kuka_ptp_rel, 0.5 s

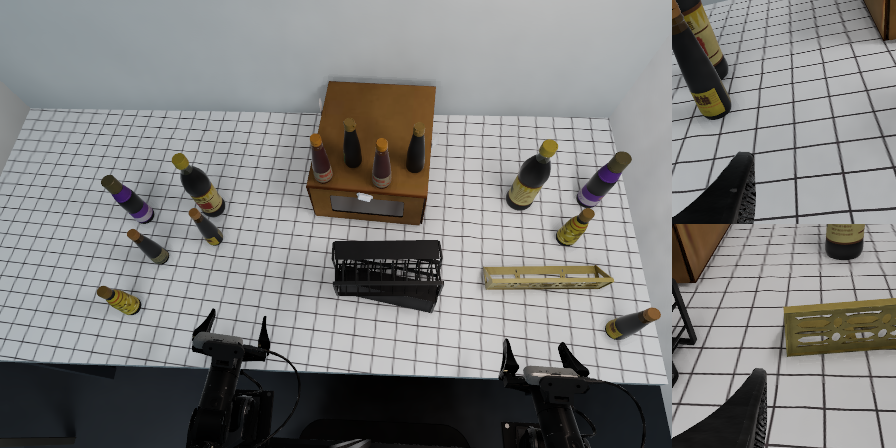R joints -2 1 2 20 23 -12, 173 -282 140, 93 7 -36, 4 -99 -10, 100. L joints -4 3 1 10 21 0, 176 315 145, 94 7 -34, -1 -98 -21, 100. Camera -6 2 1029, 42 13 -90, 11 -99 -10

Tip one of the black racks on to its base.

R: PTP_REL {A1 8.93, A2 23.34, A3 -12.78, A4 -0.81, A5 1.03, A6 2.55}
R: GRIP(34.3)
L: PTP_REL {A1 -7.46, A2 18.04, A3 -10.32, A4 -3.43, A5 2.95, A6 -3.48}
L: GRIP(34.0)
